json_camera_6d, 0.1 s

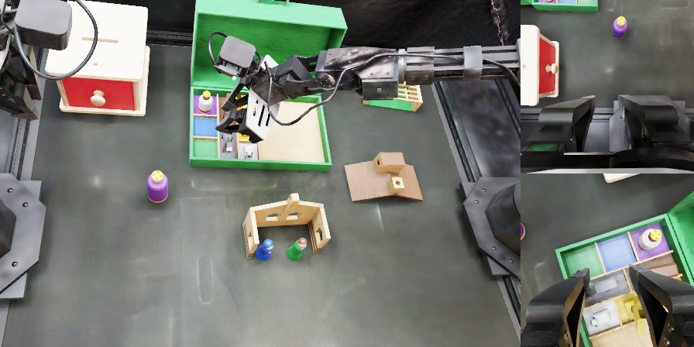R -63 -97 766, -73 22 65, 20 -83 51, 39. L -287 -89 560, 19 44 88, 10 88 -46, 25. Camera 700, 19 -47 -86
{"right": {"position": [-0.063, -0.097, 0.766], "rotation": [-0.656, -0.504, -0.561, 0.202, -0.834, 0.513], "gripper": 0.039}, "left": {"position": [-0.287, -0.089, 0.560], "rotation": [0.978, -0.169, -0.122, 0.095, 0.883, -0.460], "gripper": 0.025}}

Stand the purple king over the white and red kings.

{"right": {"position": [-0.075, -0.074, 0.727], "rotation": [-0.644, -0.480, -0.596, 0.158, -0.846, 0.510], "gripper": 0.047}, "left": {"position": [-0.288, -0.089, 0.560], "rotation": [0.978, -0.169, -0.122, 0.095, 0.883, -0.460], "gripper": 0.024}}
